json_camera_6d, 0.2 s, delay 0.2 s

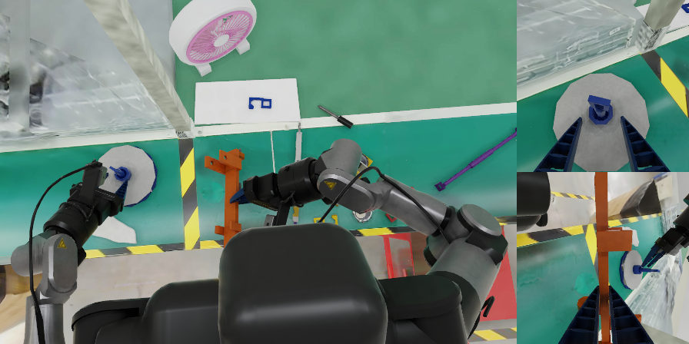R -51 66 1010, -74 27 61, -67 -29 -69, 11. L -357 21 1089, 22 -55 81, 95 31 -6, 49. Camera 1147, 0 -17 -99
{"right": {"position": [-0.051, 0.066, 1.010], "rotation": [0.011, 0.919, -0.395, -0.670, -0.286, -0.685], "gripper": 0.011}, "left": {"position": [-0.357, 0.021, 1.089], "rotation": [0.216, -0.780, -0.587, 0.950, 0.307, -0.057], "gripper": 0.049}}

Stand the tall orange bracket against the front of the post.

{"right": {"position": [-0.128, 0.040, 0.898], "rotation": [-0.078, 0.395, -0.915, 0.022, -0.917, -0.398], "gripper": 0.000}, "left": {"position": [-0.357, 0.021, 1.089], "rotation": [0.216, -0.781, -0.587, 0.950, 0.306, -0.058], "gripper": 0.050}}
